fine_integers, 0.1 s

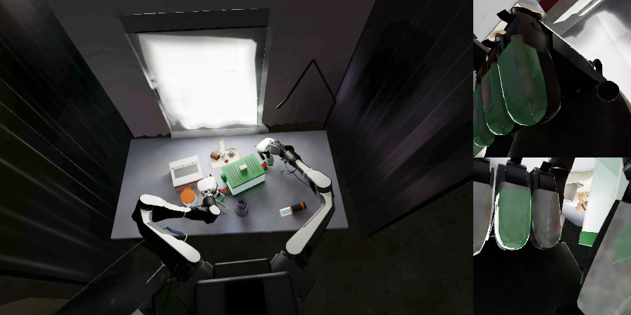R 550 -187 59, -38 48 -79, -91 -36 22, 40, tips 47 104 71, 48 39 74, 23 73 8, 36 71 -7, 49 71 -22. L 400 87 57, 31 -61 -73, 92 37 8, 43, tips 26 -107 77, 27 -37 80, 18 -73 13, 35 -70 1, 50 -70 -13. Camera -133 8 1280, 51 -2 -86, -9 -100 -2
55019,-18697,5851,-22693,16695,9381,4046,4704,10444,7078,4807,3899,7405,2318,7273,842,3640,7143,-718,4905,7122,-2160,39970,8678,5746,13962,19984,-4512,4300,2636,-10742,7708,2702,-3700,8050,1771,-7308,1256,3471,-7013,129,5046,-7041,-1321

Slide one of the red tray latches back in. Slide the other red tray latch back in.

54803,-18732,4932,-22684,16671,9389,4690,4707,10394,7070,4806,3955,7392,2318,7273,842,3640,7143,-718,4897,7122,-2168,40053,8375,4811,13999,19995,-4548,4798,2645,-10691,7702,2709,-3763,8034,1767,-7308,1250,3470,-7013,127,5045,-7041,-1321
